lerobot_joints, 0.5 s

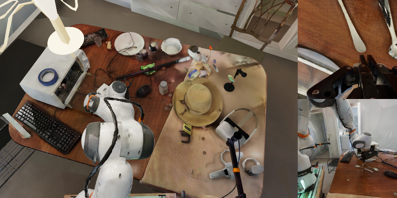R joints -32 30 36 -128 12 160 -109, 569 98 70, 10 36 -93, -98 -10 -15, 9. Camera 39 -172 1251, 45 1 -89, -1 -100 -1
{"j1.pos": -31.8, "j2.pos": 30.3, "j3.pos": 36.1, "j4.pos": -127.9, "j5.pos": 11.6, "j6.pos": 159.6, "j7.pos": -109.1, "grip.pos": 10}

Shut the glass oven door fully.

{"j1.pos": -55.6, "j2.pos": 50.6, "j3.pos": 59.3, "j4.pos": -135.5, "j5.pos": 33.1, "j6.pos": 175.7, "j7.pos": -115.8, "grip.pos": 1}
